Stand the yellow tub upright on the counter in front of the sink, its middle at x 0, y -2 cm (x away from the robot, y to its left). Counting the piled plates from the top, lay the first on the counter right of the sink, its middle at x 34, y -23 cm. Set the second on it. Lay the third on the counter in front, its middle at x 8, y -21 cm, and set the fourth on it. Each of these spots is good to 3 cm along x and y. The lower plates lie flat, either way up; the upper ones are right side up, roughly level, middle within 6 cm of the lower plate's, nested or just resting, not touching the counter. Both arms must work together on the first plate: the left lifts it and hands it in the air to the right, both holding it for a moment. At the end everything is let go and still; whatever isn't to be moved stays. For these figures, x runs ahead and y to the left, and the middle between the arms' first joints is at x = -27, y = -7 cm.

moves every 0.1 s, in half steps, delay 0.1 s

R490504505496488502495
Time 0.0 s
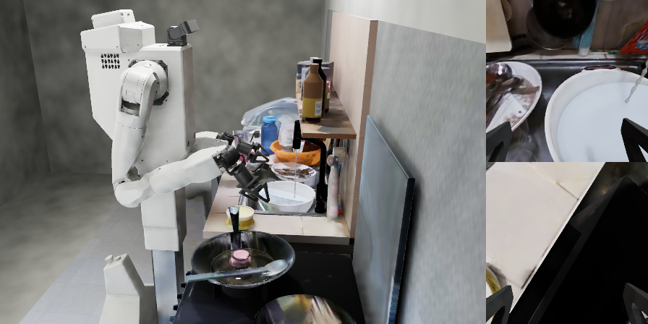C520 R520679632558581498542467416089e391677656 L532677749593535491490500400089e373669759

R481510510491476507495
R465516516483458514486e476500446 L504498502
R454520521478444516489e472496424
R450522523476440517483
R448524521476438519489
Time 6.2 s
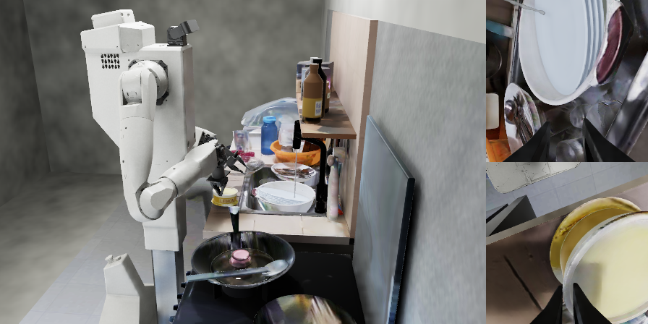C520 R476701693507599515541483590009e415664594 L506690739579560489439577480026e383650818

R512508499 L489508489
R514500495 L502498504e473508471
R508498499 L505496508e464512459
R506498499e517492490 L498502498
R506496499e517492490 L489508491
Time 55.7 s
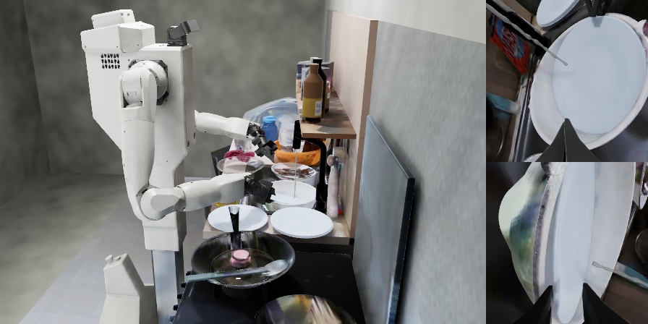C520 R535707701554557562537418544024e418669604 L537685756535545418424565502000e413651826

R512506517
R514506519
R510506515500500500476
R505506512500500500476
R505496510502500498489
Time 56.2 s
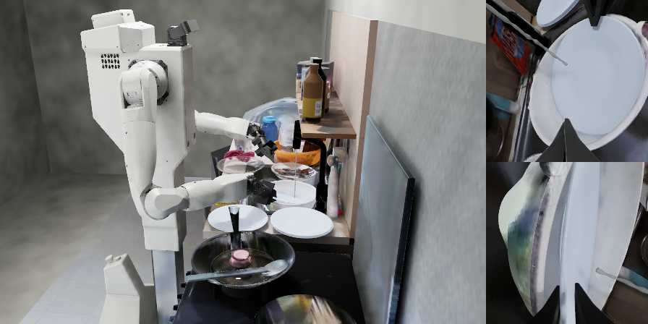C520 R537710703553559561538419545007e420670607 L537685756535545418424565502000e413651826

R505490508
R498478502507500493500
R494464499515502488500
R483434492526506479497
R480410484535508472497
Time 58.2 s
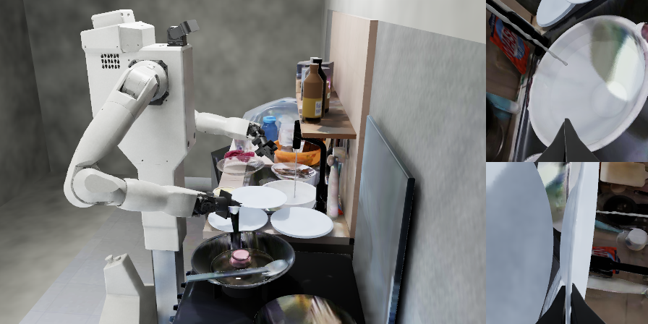C520 R499694659570530565522405521003e376638569 L537685756535545418424565502000e413651826

R463480452506502495497
R468488461
R455492452504502496497e479440472
R438504444e479428468
R434508448504502496497
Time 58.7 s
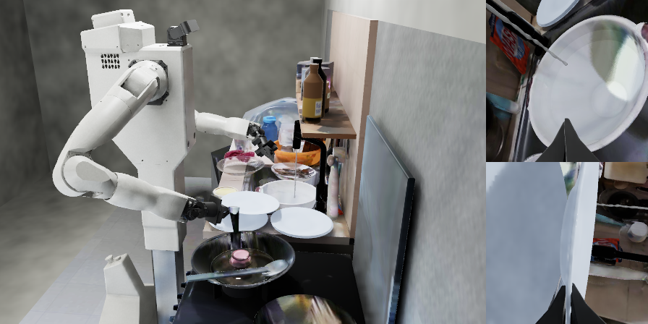C520 R489695646571530564522405521003e371624560 L537685756535545418424565502000e413651826

R430526461e495440470
R456518478
R485496491
R508476497505502491497
R510478499503502492497e521486486
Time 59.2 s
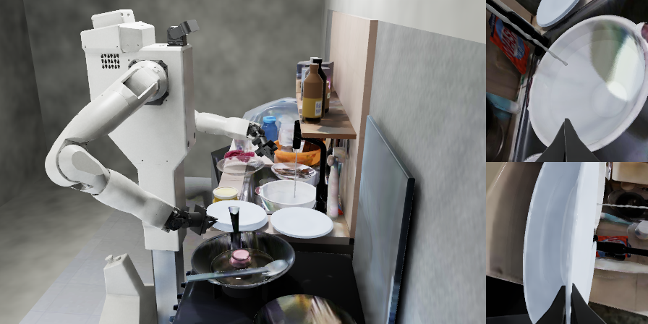C520 R476702639570532563524405521003e369614556 L537685756535545418424565502000e413651826

R506482501503500494497e521486486
R510478503503498494497
R516476500503500494497
R514478503503500494497
R511480505503500494497
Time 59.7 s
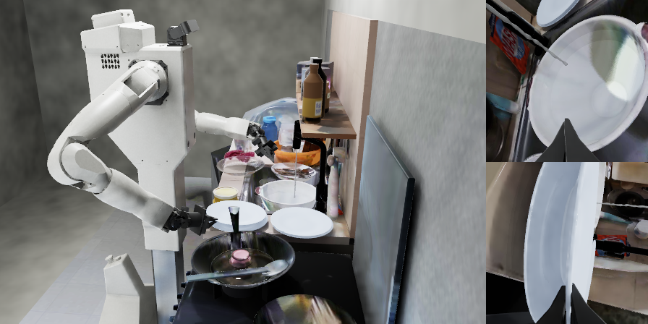C520 R476701638570532563524405522003e371613554 L537685756535545418424565502000e413651826

R510484503503502494497
R506490501
R502496500
hold
hold
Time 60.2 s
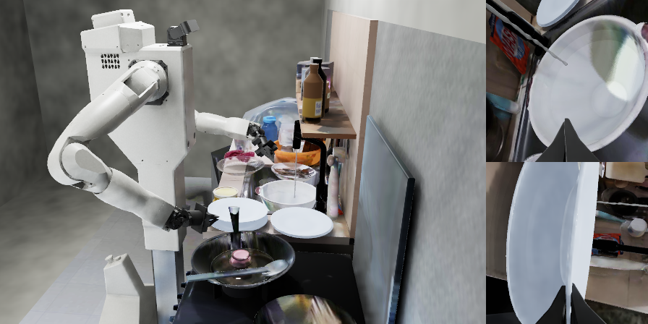C520 R477699639572529563521404520003e371613555 L537685756535545418424565502000e413651826

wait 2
R502512504
R505526506
R507536507
R507538505
R506528503e503524512
R504520500e507514505
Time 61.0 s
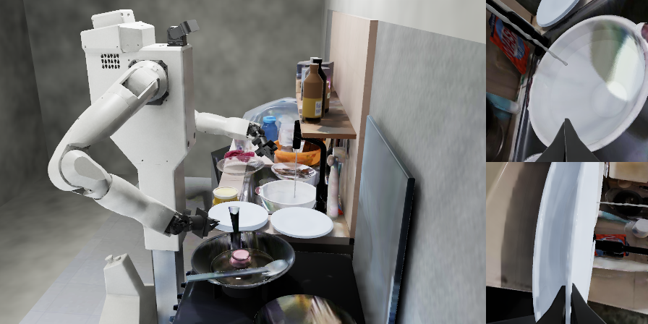C520 R478705640572529563521404519003e370619558 L537685756535545418424565502000e413651826

R502512498
R501512494
R498510496
R498510498
R498510498
R498510498
R496510498
R496508498
R498508498
R498506498
R498504498
hold
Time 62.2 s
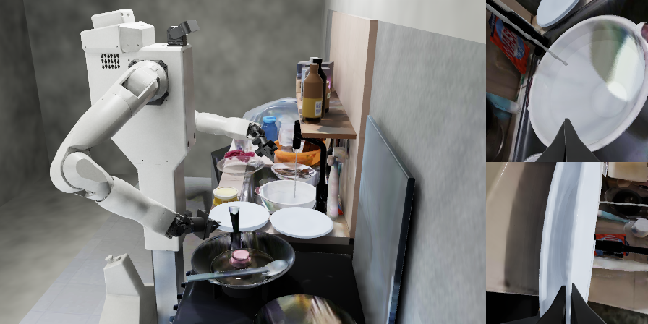C520 R479706640572528563520404519003e370621559 L537685756535545418424565502000e413651826

R498502500500498502514
R498504500500498502512
R489500489500500500510
R478502478
R463506468
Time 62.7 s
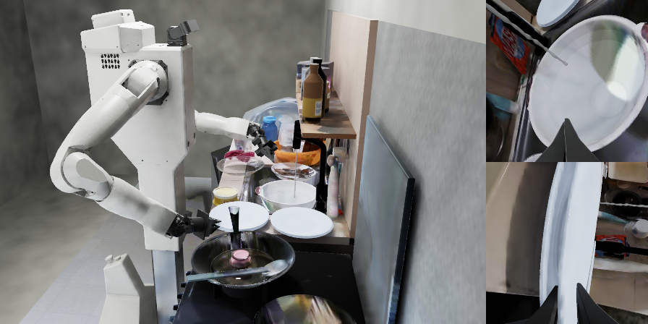C520 R478706640572528564520404519014e371620558 L537685756535545418424565502000e413651826

R456508462
R456502460498500502507
R456496462498500502507e530436463
R467468473498498502528e553418450 L500500500500500500540
R480444480496496502525 L500500500500500500540
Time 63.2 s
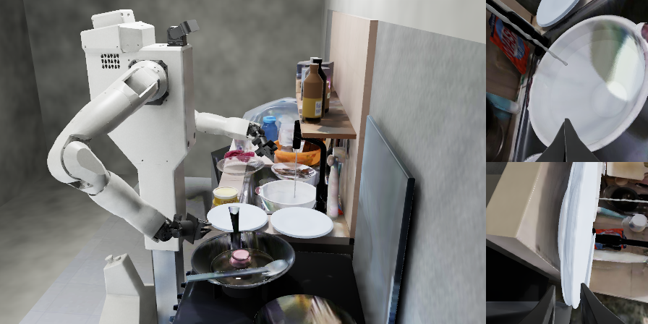C520 R468706632572528563521404518026e373609553 L537685756535545418424565502005e413651826

R499440488500498498521 L500500500500500500540
R491462495500498500509e557440470 L500500500500500500524
R488486499498498502506e540464482 L500500500500500500511
R492496499e527478489
R513490493
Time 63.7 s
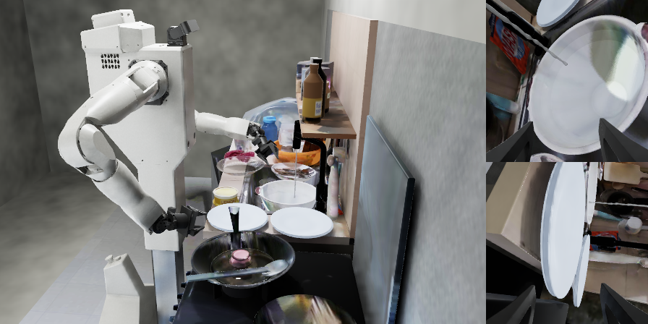C520 R464698630571529564522404519052e384595545 L537685756535545418424565502053e413651826

R514492495
hold
hold
hold
R509500511498502504500
R519500524495502509500
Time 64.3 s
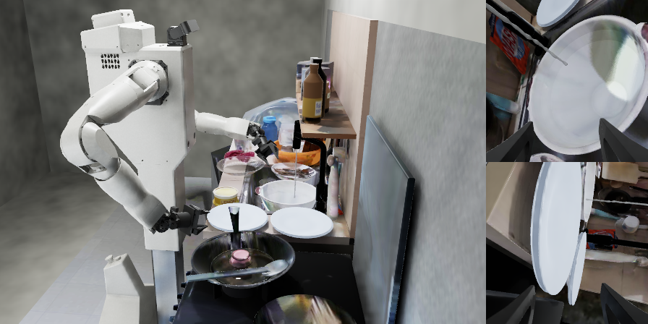C520 R467696630571529564521404520053e385595545 L537685756535545418424565502053e413651826

R544494558487504515500
R569490583484506520500
R582478594488506517496
R564476572493504511500
R557480565493502509500
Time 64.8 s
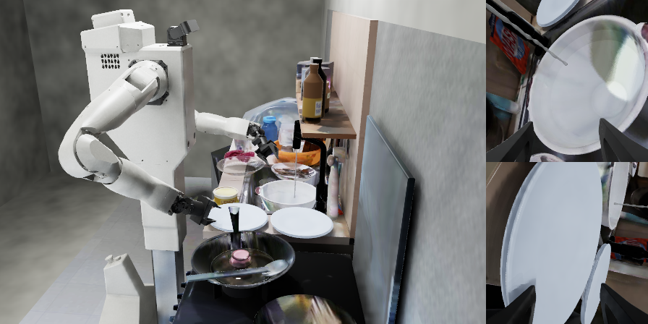C520 R478697645567549556539413531050e382606549 L537685756535545418424565502053e413651826

R545490552489502511500
R550488561491504511500
R553482563493502511500
R556484561491504511500
R556482559491504509500
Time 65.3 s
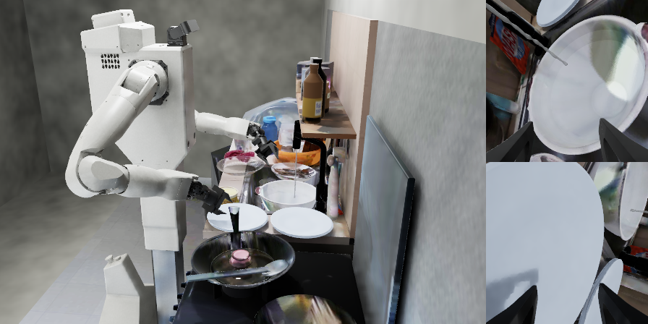C520 R487697657559565548551424539049e383626558 L537685756535545418424565502053e413651826

R559484562491504509500
R556484561491502511500
R561484562491504511500
R560482558491504509500
R559484562491504511494
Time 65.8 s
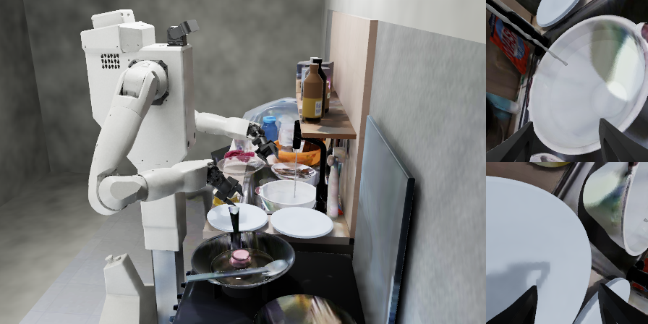C520 R498696671551577539562436545049e394647573 L537685756535545418424565502053e413651826

R554484561491502511494
R561484562491504511500
R556484559489504511500e579556582
R561490564489504511500e584552590
R548492555495502507500
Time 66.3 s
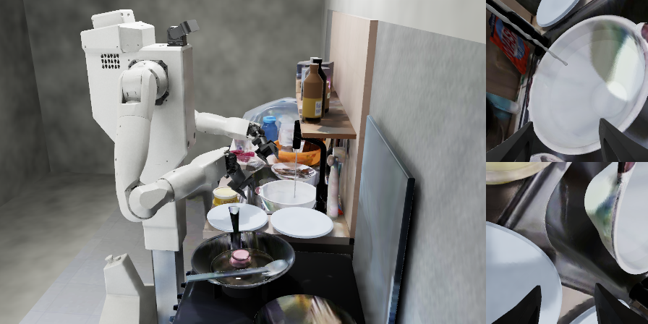C520 R509696684540587528571451550043e412662590 L537685756535545418424565502053e413651826

R548496561495502509500
R538496540493502509500
R545514548495502507500
R550524555496502502500
R543544550
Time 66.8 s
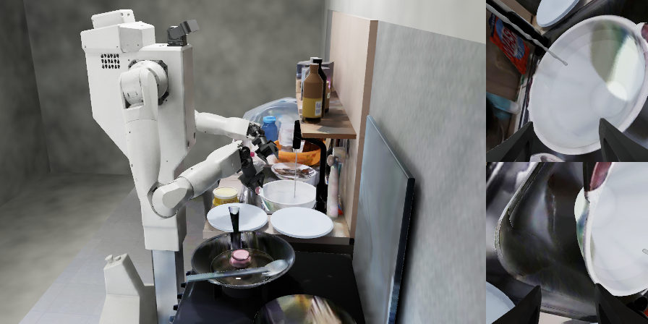C520 R519698697534591523575459551043e427668606 L537685756535545418424565502053e413651826

R535544549
R525530532
R516518516
R511508505
R508500503
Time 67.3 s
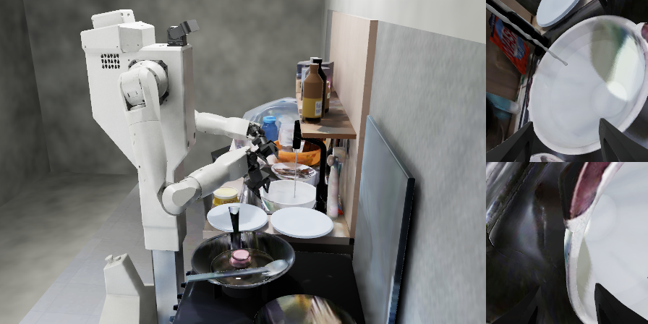C520 R524707705532592522577461551043e432671615 L537685756535545418424565502053e413651826

R506498503
R504498502
R504498502
R504498502
R504498500
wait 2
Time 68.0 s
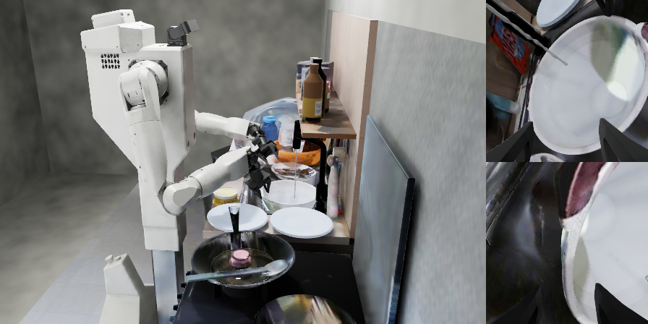C520 R525707705533592522576461551043e432671616 L537685756535545418424565502053e413651826

hold
R504512504500498500494
R509524507500500500494
R513536509500500502492
R511544513
R509534509
R505522506
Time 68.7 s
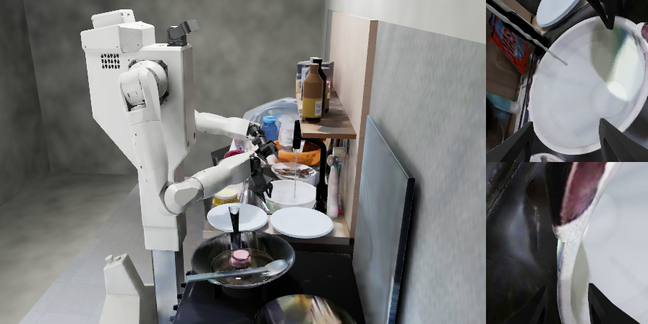C520 R528714706533592522576461551033e433671618 L537685756535545418424565502053e413651826

R502510504
R500504504
R498502502500500500467
R498502502500500500467
R498502502500500500483
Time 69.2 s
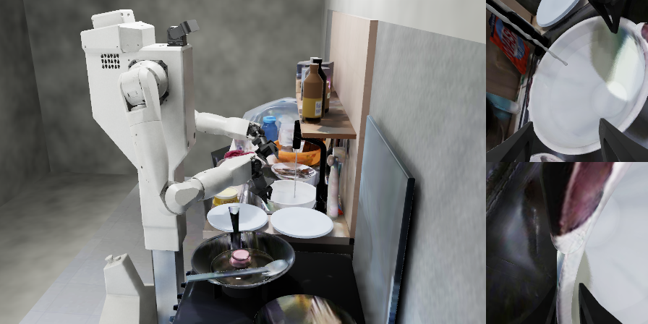C520 R529716707533592522576461551015e433671619 L537685756535545418424565502053e413651826

R500500502500500500489
R500500502500500500489
R500500502500500500489
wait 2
R494500497
R487500493
R481502488
R478498486
R481500488
R485500487
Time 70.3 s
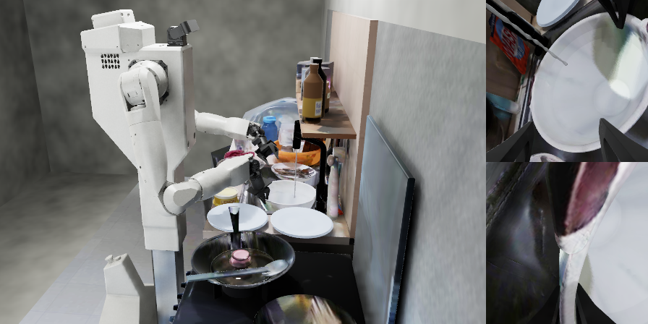C520 R526716706533592522576461552012e432671618 L537685756535545418424565502053e413651826

R491498491
R495498492
R497498494
R497500494
R499498494
R500500496
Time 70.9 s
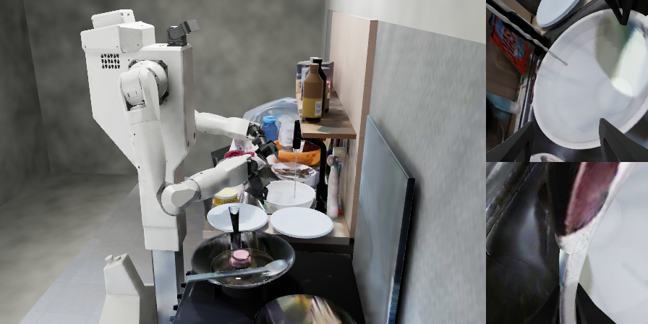C520 R525716705533592522576461552012e430671616 L537685756535545418424565502053e413651826

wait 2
R500500498500500500529
R500500500500500500529
R500502500500500500523
R500502498500500500505
hold
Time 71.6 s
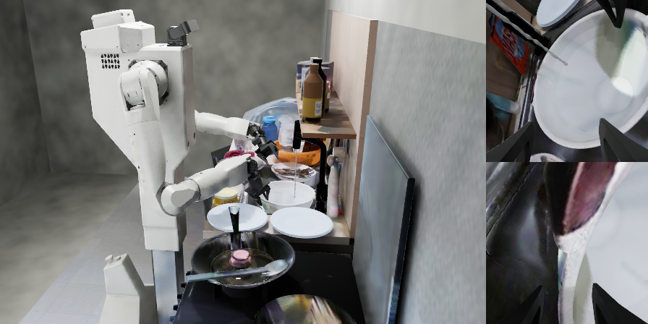C520 R525715705533592522576460552039e430671616 L537685756535545418424565502053e413651826

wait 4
R494486497
R489472493
R480446484
R475428476
R470416465500502500508
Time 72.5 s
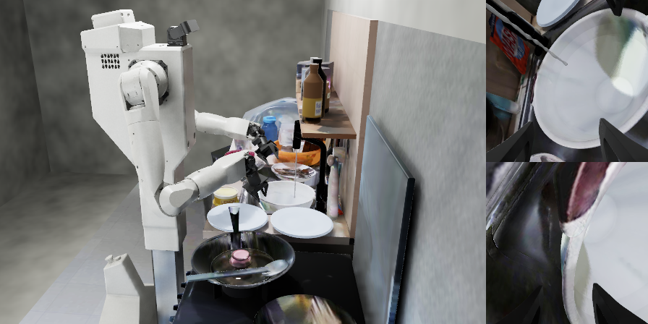C520 R522710704533592522576460552039e429671614 L537685756535545418424565502053e413651826

R465416455500502500508
R465428457500500498510
R468442461500500500506
R477464474500500502505
R488480485
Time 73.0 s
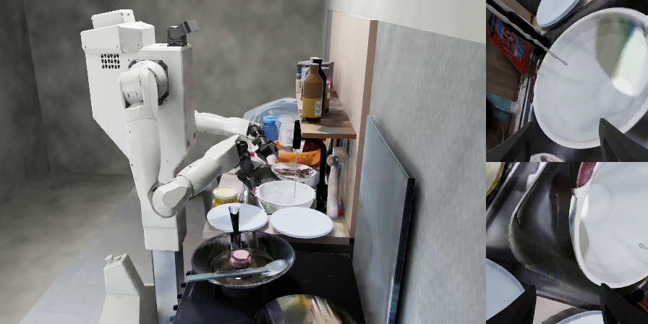C520 R514690694534592522576460551052e427667603 L537685756535545418424565502053e413651826

R493492495
R496496498
R496498498
Re503494492
hold
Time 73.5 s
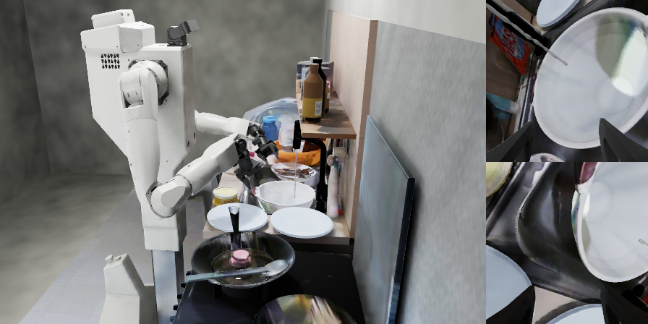C520 R513688692533592522576460551053e426666601 L537685756535545418424565502053e413651826

hold
hold
hold
hold
hold
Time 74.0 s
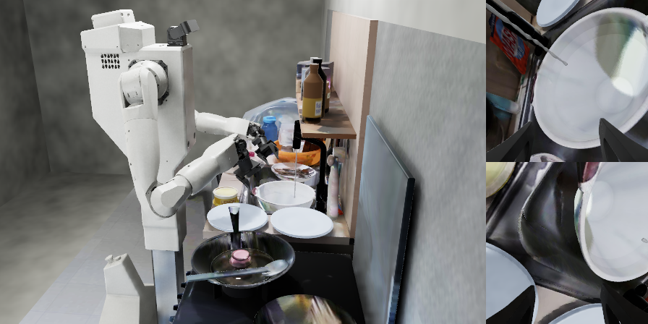C520 R513689692533592522576461551053e426666600 L537685756535545418424565502053e413651826

hold
hold
hold
hold
hold
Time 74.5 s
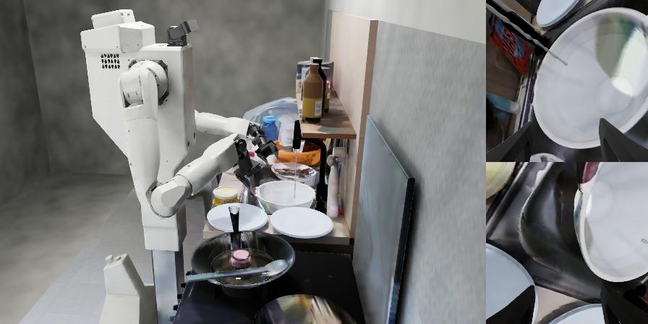C520 R513688692533592522576461551053e426666600 L537685756535545418424565502053e413651826

hold
hold
hold
hold
hold
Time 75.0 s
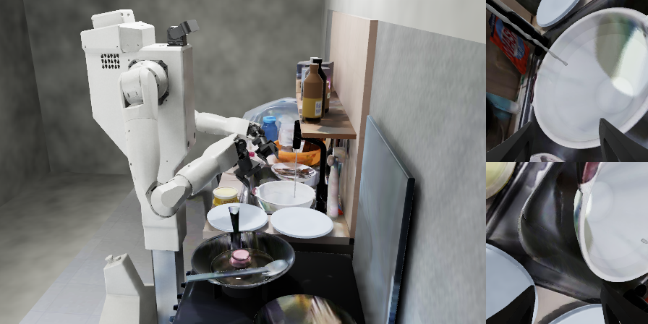C520 R513688692533592522576461551053e426666600 L537685756535545418424565502053e413651826

done
